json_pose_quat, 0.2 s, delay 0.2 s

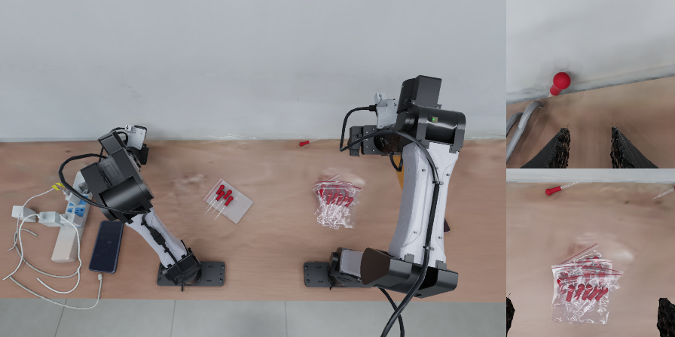R 274 -259 301, 46 2 -89, 1 -100 -2, 94. L 439 468 44, 78 18 -60, -5 -94 -34, 30. Camera -105 28 859, 48 1 -88, 1 -100 -1
{"right": {"position": [0.274, -0.259, 0.301], "rotation": [0.008, -0.972, -0.001, -0.237], "gripper": 0.094}, "left": {"position": [0.439, 0.468, 0.044], "rotation": [0.146, -0.890, 0.095, -0.421], "gripper": 0.030}}

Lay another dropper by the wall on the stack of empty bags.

{"right": {"position": [0.274, -0.259, 0.302]}, "left": {"position": [0.468, 0.491, 0.055], "rotation": [0.178, -0.859, 0.100, -0.469]}}
